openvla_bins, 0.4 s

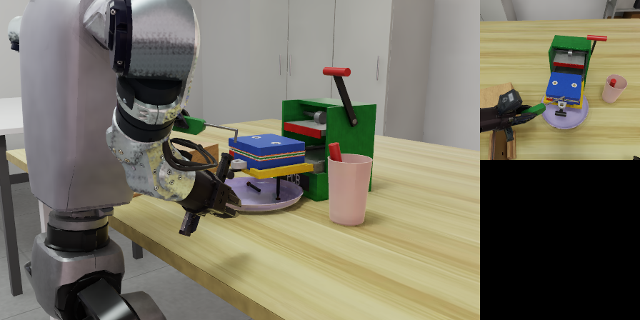R -8 68 668, 51 33 79, -29 94 -21, 8. L -106 -72 930, 76 63 -13, 33 -21 92, 17. Camera 291, 0 -97 -22

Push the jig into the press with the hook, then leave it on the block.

128 128 128 128 128 128 23 130 138 132 128 127 131 0
